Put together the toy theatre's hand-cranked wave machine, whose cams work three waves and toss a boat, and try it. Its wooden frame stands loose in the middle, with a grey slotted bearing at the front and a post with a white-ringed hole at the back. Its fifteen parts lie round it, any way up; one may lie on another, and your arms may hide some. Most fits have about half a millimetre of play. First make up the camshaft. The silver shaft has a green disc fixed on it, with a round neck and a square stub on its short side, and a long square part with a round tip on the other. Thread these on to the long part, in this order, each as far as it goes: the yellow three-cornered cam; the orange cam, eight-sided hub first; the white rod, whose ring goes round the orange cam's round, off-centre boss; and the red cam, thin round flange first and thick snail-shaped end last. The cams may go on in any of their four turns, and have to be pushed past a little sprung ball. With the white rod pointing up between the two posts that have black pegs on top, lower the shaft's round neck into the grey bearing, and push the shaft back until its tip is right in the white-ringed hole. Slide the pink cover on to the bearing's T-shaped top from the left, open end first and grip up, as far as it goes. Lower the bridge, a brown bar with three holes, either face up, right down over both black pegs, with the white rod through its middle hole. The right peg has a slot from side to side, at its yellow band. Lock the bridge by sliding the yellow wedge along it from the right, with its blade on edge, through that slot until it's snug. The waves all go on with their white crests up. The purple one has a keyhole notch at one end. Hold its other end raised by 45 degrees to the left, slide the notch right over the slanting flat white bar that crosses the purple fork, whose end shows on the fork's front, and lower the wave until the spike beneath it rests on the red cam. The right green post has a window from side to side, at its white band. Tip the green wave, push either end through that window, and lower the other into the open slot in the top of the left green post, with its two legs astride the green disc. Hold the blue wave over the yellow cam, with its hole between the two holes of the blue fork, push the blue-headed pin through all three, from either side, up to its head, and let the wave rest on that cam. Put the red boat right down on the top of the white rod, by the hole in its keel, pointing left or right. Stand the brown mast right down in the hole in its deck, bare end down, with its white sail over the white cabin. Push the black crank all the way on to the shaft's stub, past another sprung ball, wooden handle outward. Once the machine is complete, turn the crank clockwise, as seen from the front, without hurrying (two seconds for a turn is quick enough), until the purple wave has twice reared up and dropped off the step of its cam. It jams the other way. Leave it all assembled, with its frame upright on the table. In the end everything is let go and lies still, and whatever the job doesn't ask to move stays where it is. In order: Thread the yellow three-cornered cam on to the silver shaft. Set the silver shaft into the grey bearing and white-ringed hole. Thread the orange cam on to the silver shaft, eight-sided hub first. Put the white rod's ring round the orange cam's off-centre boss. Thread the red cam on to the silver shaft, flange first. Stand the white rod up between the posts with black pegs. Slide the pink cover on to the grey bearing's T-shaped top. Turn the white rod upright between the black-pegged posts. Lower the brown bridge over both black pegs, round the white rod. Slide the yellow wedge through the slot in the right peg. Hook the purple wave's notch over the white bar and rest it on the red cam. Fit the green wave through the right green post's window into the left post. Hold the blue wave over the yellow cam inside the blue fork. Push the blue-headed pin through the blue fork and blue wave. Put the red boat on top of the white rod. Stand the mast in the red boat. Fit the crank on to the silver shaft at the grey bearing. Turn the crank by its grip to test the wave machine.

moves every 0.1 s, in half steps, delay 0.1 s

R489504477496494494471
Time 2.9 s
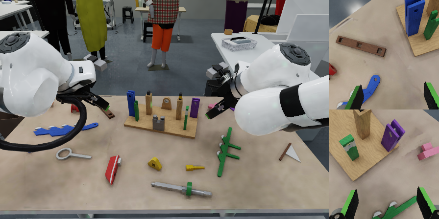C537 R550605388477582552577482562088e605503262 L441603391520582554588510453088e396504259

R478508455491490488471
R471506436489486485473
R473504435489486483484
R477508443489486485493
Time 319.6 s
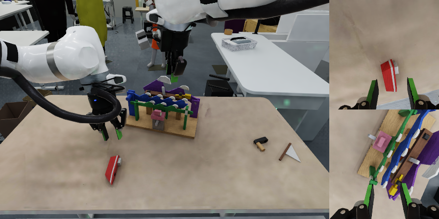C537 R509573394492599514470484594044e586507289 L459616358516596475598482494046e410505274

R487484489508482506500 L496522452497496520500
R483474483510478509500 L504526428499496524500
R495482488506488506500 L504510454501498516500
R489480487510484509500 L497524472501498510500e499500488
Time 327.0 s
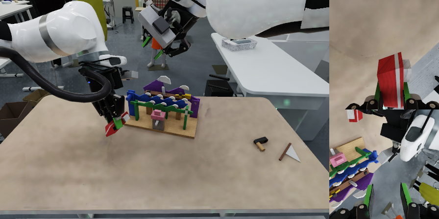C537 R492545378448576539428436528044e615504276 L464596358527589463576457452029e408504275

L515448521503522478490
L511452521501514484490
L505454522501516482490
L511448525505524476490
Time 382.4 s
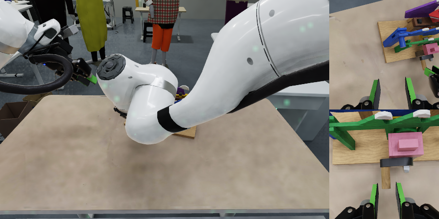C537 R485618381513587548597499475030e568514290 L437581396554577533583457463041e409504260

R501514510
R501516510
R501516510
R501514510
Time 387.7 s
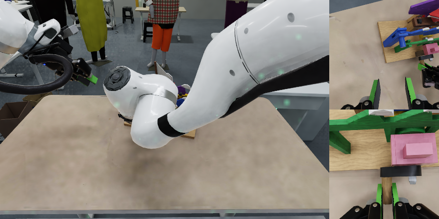C537 R485624385513587548597500475015e566516293 L437581396554577533583457463041e409504260

R512456497
R522464493
R530470492
R537480490
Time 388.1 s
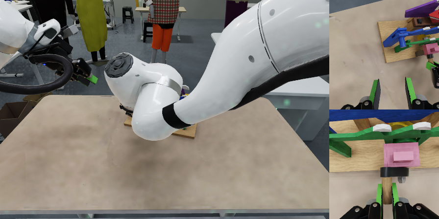C537 R489617384513587548597500475015e570513291 L437581396554577533583457463041e409504260

R543488488
R543500488
R541508490
R536520492
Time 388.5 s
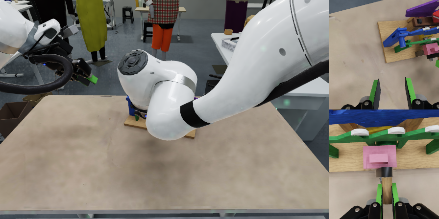C537 R498616381513587548597500475015e577509289 L437581396554577533583457463041e409504260

R532528492
R526536493
R518540495
R508544498
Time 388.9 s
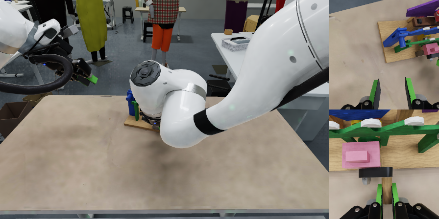C537 R502621380512587548597500475015e579509289 L437581396554577533583457463041e409504260

R500546502
R488544505
R480540507
R469532510
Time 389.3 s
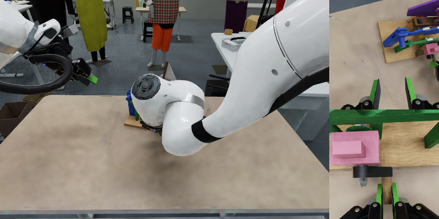C537 R501629380512587548597500475015e575511291 L437581396554577533583457463041e409504260

R463526510
R459512510
R459504510
R459492510
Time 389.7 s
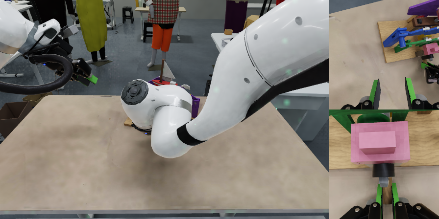C537 R493633383512587548597500475015e568515293 L437581396554577533583457463041e409504260

R459484510
R468474508
R474468507
R484462503
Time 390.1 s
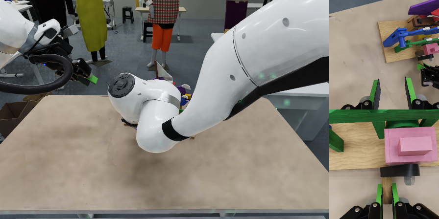C537 R487629384513587548597500475015e565517294 L437581396554577533583457463041e409504260

R490458501
R502456498
R510458497
R516470495
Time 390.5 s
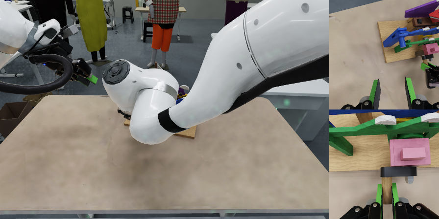C537 R486621384513587548597500475015e567515293 L437581396554577533583457463041e409504260

R516480495
R508492496
R502498498
hold
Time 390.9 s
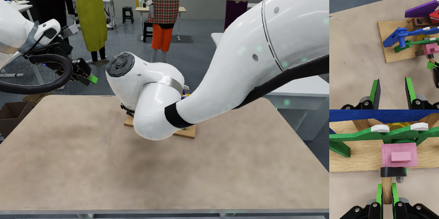C537 R488617384513587548597500475015e571513291 L437581396554577533583457463041e409504260

hold
R500502500500498500515
R500502500500500500515
R502500502500500500515
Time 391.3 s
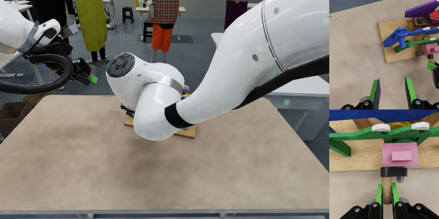C537 R488617384512587548597500475022e571513291 L437581396554577533583457463041e409504260

R500500500500500500507
hold
hold
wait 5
R497478488 L500500500500500500540
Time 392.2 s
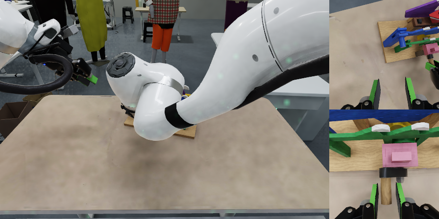C537 R488617384512587548597500475030e571512291 L437581396554577533583457463041e409504260

R493456476 L500500500500500500540
R496434466 L500500500500500500540
R498430468 L500500500500500500535
R497436476 L500500500500500500525
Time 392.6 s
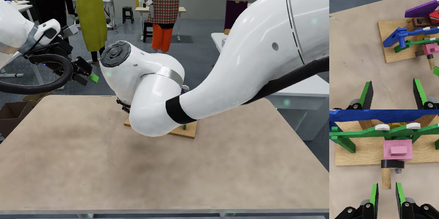C537 R487608379512587549597500475030e574510288 L437581396554577533583457463067e409504260

R497438482500500500540 L500500500500500500517
R499444488500500500540 L500500500500500500508
R500452492500500500540
R500462492498500498540
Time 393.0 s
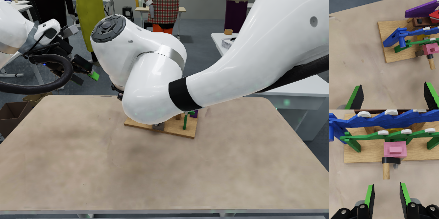C537 R486594376512586549597501475051e579508285 L437581396554577533583457463088e409504260

R498472492498500498536
R498478492498500500527
R500482494500500500518
R500484492500500500508
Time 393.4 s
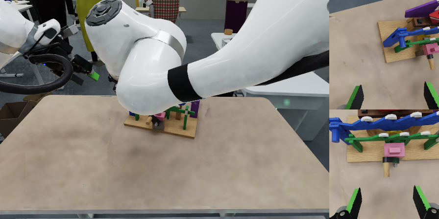C537 R486590375512587548597501476084e580508285 L437581396554577533583457463088e409504260

R500484492
R500484494
R500486494
R500486494
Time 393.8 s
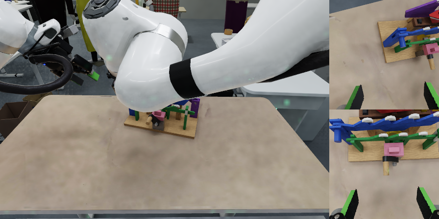C537 R486587374512587549597501476088e581507284 L437581396554577533583457463088e409504260

R500490496
R502496498
hold
hold
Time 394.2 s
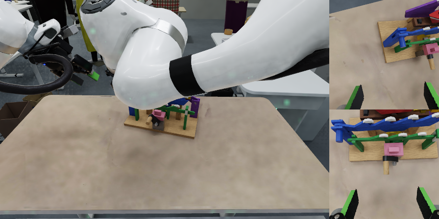C537 R486585373512587549597501476088e581507284 L437581396554577533583457463088e409504260

hold
hold
hold
hold
